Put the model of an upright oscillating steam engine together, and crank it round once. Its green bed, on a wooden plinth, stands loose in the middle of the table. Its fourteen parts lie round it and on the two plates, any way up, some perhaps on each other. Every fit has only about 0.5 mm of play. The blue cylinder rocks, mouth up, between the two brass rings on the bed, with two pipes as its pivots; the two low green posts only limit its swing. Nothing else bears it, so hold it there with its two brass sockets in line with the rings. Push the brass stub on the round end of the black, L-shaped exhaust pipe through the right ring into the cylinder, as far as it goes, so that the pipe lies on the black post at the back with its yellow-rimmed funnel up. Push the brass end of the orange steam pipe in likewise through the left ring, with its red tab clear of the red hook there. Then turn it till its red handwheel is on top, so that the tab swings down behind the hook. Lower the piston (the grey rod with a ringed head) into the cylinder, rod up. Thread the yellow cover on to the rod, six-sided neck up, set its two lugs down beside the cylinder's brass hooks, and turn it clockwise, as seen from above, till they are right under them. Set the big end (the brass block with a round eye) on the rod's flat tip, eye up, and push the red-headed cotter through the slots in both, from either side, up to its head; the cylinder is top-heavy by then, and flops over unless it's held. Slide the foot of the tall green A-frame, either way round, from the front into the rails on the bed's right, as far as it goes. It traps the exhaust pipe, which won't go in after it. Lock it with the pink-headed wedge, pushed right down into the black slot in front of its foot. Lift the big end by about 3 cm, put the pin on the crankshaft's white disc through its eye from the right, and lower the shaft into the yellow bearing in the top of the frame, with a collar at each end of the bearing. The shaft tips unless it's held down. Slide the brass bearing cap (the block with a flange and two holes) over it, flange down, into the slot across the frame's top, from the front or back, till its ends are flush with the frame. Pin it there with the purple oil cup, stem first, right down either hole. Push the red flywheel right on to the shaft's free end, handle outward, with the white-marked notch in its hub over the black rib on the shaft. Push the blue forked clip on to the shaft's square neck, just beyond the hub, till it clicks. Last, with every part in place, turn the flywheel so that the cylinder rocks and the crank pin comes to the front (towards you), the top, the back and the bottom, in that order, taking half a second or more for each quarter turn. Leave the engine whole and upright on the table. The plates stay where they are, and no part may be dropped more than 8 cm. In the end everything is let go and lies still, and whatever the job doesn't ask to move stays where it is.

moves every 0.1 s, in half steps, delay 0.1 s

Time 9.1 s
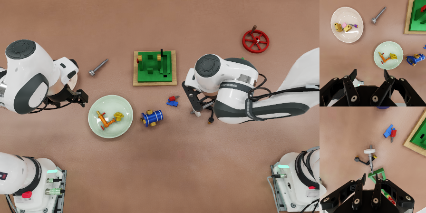C571 R553736339524596512458499591036e616595284 L415714323500600494600500504088e371600226

R513536511499488496500
R509516510501490498500
R507506511501492498500
R506504509501492498500
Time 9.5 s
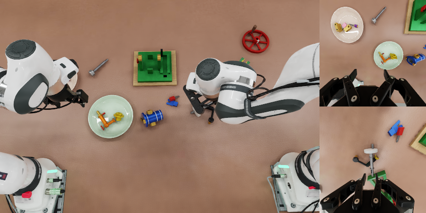C571 R555742340524596511455501589036e614597289 L415714323500600494600500504088e371600226

R506504509501492498500
R506504509501494498500
R505504505
R505504503
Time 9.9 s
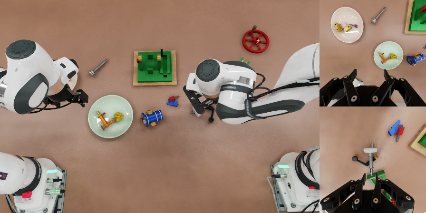C571 R555742340525596513452500588036e614597289 L415714323500600494600500504088e371600226

R504504501
R502504500
hold
hold
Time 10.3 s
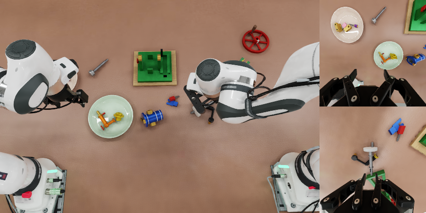C571 R556742341525596513452501588036e614597290 L415714323500600494600500504088e371600226

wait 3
R500516502498500499500
R501532506495500497500
R506546509
R505554511
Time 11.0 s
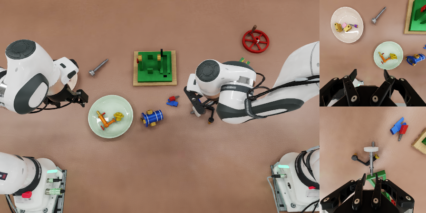C571 R557744341526596513451502587036e613598291 L415714324500600494600500504088e371600226

R505552511
R503546514
R501534512
R499526513
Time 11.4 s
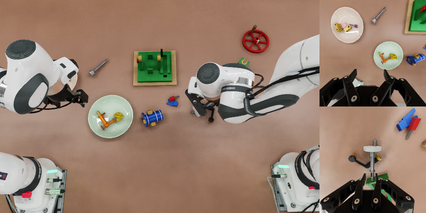C571 R558752341526596511450504586036e611600297 L415714324500600494600500504088e371600226

R495514512502506500500
R495506512502506500500
R493502512
R495500512
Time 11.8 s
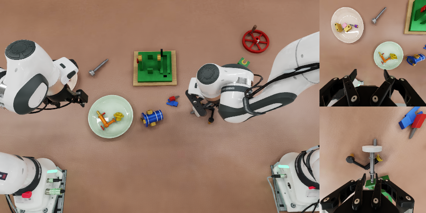C571 R559754341526596510450504586036e611601299 L415714324500600495600500504088e371600225

R496500509
R496500509
R496502507
R497502505
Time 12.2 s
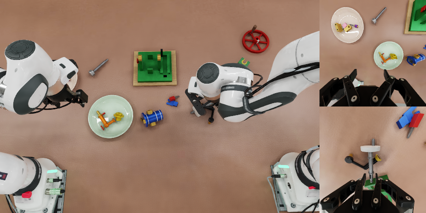C571 R558754342526596510451504587036e611601299 L415714323500600495600500504088e371600225

hold
hold
hold
R502496500
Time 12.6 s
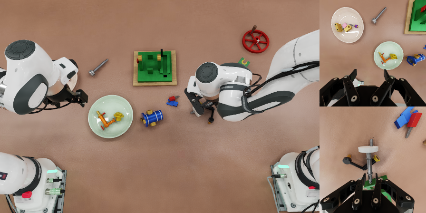C571 R558755342526596510452503588036e610602300 L415714323500600495600500504088e371600225

R504496501
R504496501
R504496501
R502498500
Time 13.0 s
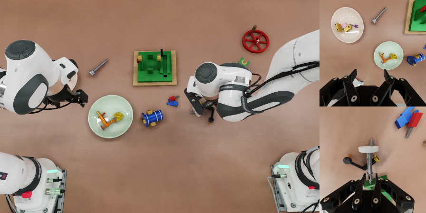C571 R558754342526596510452504588036e610602300 L415714323500600495600500504088e371600225

hold
hold
R502498500500500500464
R502498500500500500464
R502498500500500500466
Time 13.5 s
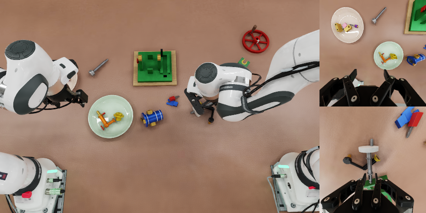C571 R558754342527596510452504588026e610602300 L415714323500600495600500504088e371600225

R502498500500500500482
R500498500500500500488
R500498500500500500488
R500498500500500500488
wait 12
R500486500
R500474500
R500454498
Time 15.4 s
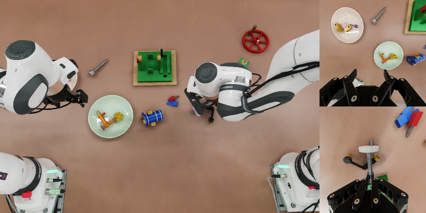C571 R558754343527596511452504588012e610602299 L415714323500600495600500504088e371600225

R499440496
R500438494
R502444493
R504464493
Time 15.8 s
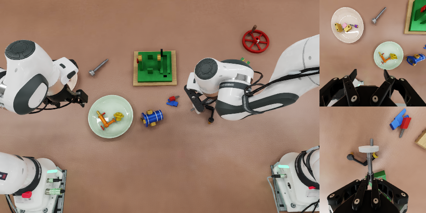C571 R557746343527596512452503588012e612599295 L415714323500600495600500504088e371600225

R508484492
R508500490
R509506487
R509508487
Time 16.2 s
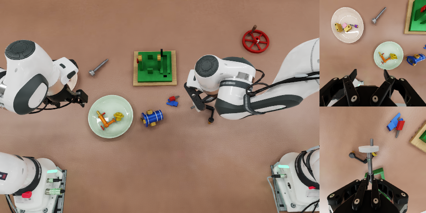C571 R557742344527595513452502588012e614597291 L415714323500600495600500504088e371600225

R507508488
R506506490
R500502494
hold
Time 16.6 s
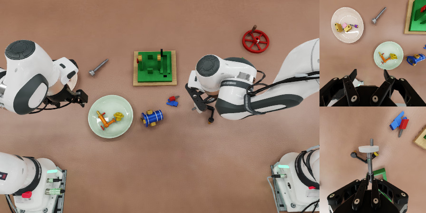C571 R559743343528596510452504588012e614597291 L415714323500600495600500504088e371600225

R496500499
R496498501
hold
hold
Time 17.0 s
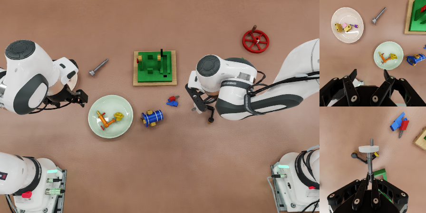C571 R558743342527596510452504588012e614597291 L415714323500600495600500504088e371600225

hold
hold
hold
hold
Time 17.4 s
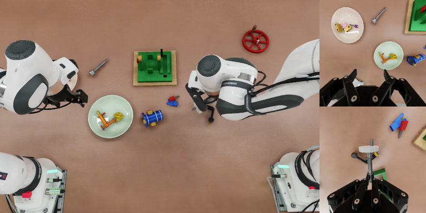C571 R558743342526596510452504588012e614597291 L415714323500600495600500504088e371600225

hold
R502500524500504502490
R502498547501508506490
R505490592501516510490
R504482629501522512490
R500478665501528514490
R495480685500532516490
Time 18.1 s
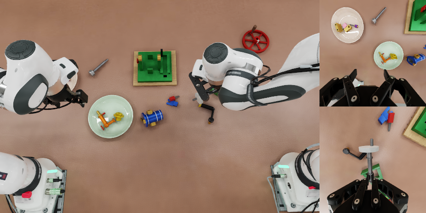C571 R560740354522597510459500591012e616598293 L415714323500600495600500504088e371600225

R491500692499534519490
R489520695496534517490
R489556684494532518490
R486586675494530516490
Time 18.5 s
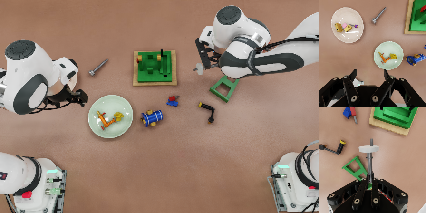C571 R563734381514599510475494597012e618601302 L415714323500600495600500504088e371600225

R483614628493524512490
R481630587494516508490
R479622549495510503490
R482606525496506499490
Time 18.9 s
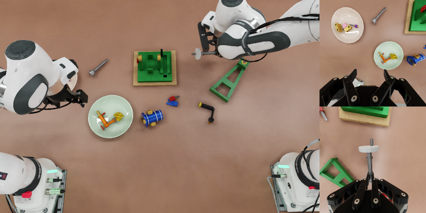C571 R563746399507600507486495599012e617611318 L415714323500600495600500504088e371600225

R488578517
R492556517501504496490
R494538518502504493490
R496528517504504493490
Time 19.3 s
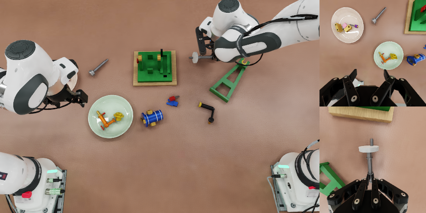C571 R561756399505600504487497599012e615616324 L415714323500600495600500504088e371600225

R498526517504502493490
R500526516504502493490
R502526516502502493490
R504526516502504493490
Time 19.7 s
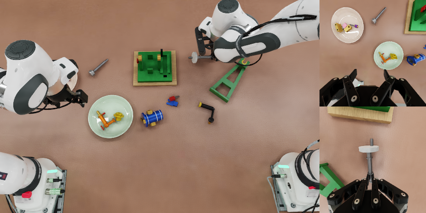C571 R560756399505600505487496599012e615617324 L415714323500600495600500504088e371600225

R501526512500504494490
R498520509
R497512505
hold
